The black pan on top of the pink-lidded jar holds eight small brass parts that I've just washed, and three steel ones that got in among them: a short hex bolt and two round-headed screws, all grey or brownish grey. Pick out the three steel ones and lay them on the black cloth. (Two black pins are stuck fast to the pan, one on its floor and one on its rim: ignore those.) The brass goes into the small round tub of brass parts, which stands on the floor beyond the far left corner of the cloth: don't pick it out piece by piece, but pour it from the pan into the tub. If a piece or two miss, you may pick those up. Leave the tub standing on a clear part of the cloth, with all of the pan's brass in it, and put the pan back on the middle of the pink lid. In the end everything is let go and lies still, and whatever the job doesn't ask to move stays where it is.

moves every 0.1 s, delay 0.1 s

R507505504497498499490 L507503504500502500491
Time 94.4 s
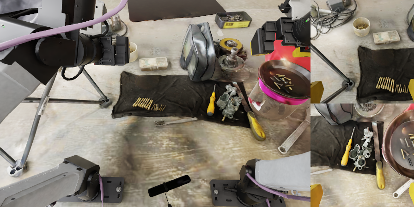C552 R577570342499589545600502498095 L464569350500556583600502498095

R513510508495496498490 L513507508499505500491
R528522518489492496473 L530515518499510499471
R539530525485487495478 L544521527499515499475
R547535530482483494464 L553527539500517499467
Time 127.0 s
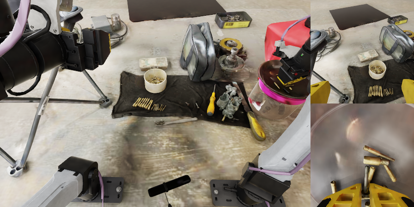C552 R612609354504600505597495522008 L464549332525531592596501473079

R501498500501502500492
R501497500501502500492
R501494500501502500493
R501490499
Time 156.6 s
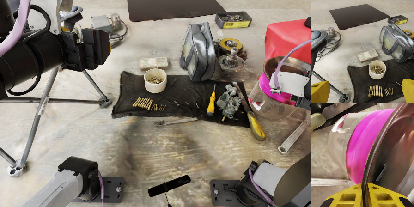C552 R606602336523579558528438573004 L464549332525531592596501473079

R502513500
R502515500498501501496
R502515500497501501496
R502513499497501501496
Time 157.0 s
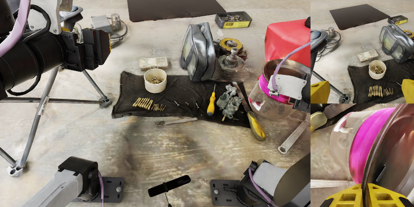C552 R607604336523579557528439574004 L464549332525531592596501473079

R501514499497500501496
R499514498497500502496
R499514498497500502496
R499513498497500502496
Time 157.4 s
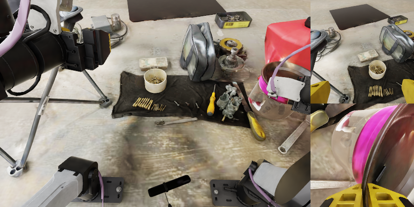C552 R607606336523579556528439574004 L464549332525531592596501473079

R499513497497500502496
R498513497496500502496
R498512496496500502528
R498512496496500503528
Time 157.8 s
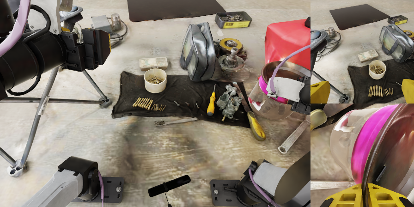C552 R607606336524578557528438573011 L464549332525531592596501473079

R497513496496500503520
R495515494494500504500
R494514491494500504500
R493513489493500505500
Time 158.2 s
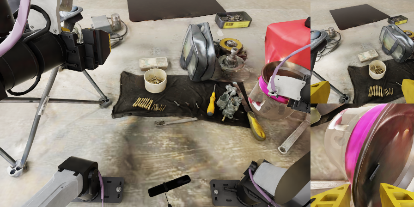C552 R608605337525577559527436572031 L464549332525531592596501473079

R491507485493500505500
R490502482493500505500
R487495478494500505500
R486489475494499504500
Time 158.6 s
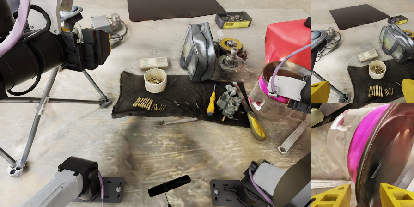C552 R608603336526577558527436572031 L464549332525531592596501473079

R483484470493499505500
R480482466493498506500
R480487468492498507500
R479496472492497508500
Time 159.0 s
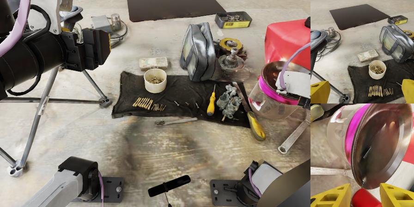C552 R607592329529575560527434570031 L464549332525531592596501473079

R481507480491496509500
R484513485491497509500
R487514489492497508500
R489512491493498507500
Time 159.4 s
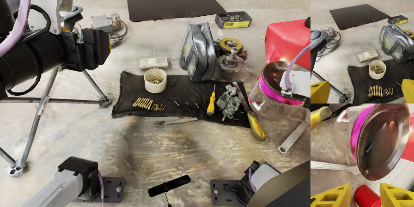C552 R604591326527577558527436572031 L464549332525531592596501473079

R490511493494498506500
R491510493494498506500
R491510493494498506500
R491510493494499506500
R491511493494498506500
R492511493494499506500
R492511493494499506500
R491511493495498506500
R492511493494499506500
R492511493494499506500
R491511493494499506500
R492511492494499506500
R492511492494499506500
R492511492494499506500
R491511493494499506500
R491511493494499506500
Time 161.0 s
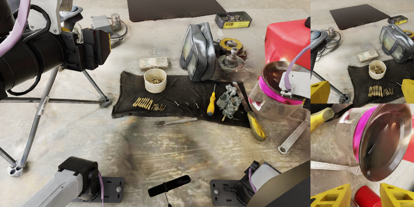C552 R604591325526577558527437573031 L464549332525531592596501473079

R493510494495499505500
R494509494495499505500
R494509495496499504500
R494509495496499504500
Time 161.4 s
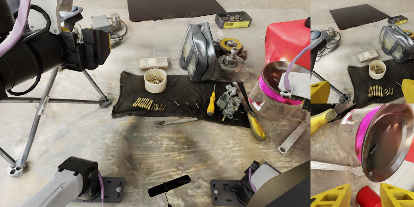C552 R604591325525578557527437573031 L464549332525531592596501473079

R494508495496499504500
R494508495496499504500
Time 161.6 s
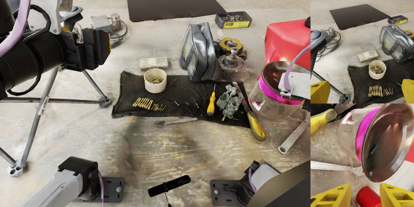C552 R604591325525578557527437573031 L464549332525531592596501473079

done
